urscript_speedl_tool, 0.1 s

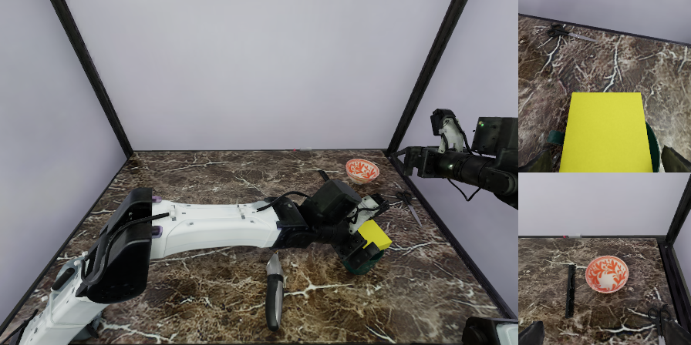R 391 346 466, -12 44 89, 99 8 9, 91. L 234 460 311, 78 57 27, 33 0 -94, 85. Camera 581, -1 65 76, 100 1 0

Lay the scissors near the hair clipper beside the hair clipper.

speedl(in_tool([0.000, 0.000, 0.000, 0.00, 0.00, 0.00]), a=5) # right
rq_move(0) # right
speedl(in_tool([0.073, -0.043, -0.080, -0.17, -0.16, 0.15]), a=5) # left
rq_move(14) # left
